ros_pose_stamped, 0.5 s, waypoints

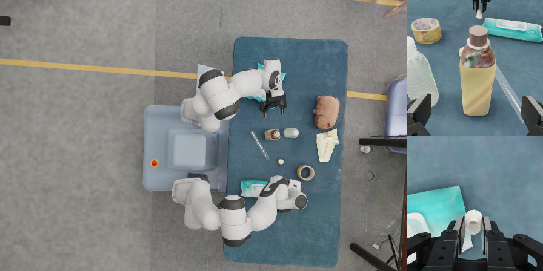R 498 -167 83, -3 0 -100, 98 -18 -3, 17. L 375 263 189, 25 -81 -53, -96 -29 0, 85. Camera -56 107 2014, 3 0 -100, 99 11 3
right_pose: {position: {x: 0.4981, y: -0.1674, z: 0.0833}, orientation: {x: -0.769, y: -0.639, z: 0.009, w: 0.009}}
right_gripper: {position: 0.0169}
left_pose: {position: {x: 0.3754, y: 0.2631, z: 0.1894}, orientation: {x: 0.704, y: -0.519, z: 0.389, w: 0.289}}
left_gripper: {position: 0.0850}

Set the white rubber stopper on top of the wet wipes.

right_pose: {position: {x: 0.4105, y: -0.1846, z: 0.0955}, orientation: {x: -0.768, y: -0.641, z: 0.000, w: -0.001}}
right_gripper: {position: 0.0069}
left_pose: {position: {x: 0.3758, y: 0.2634, z: 0.1892}, orientation: {x: 0.707, y: -0.520, z: 0.386, w: 0.284}}
left_gripper: {position: 0.0845}
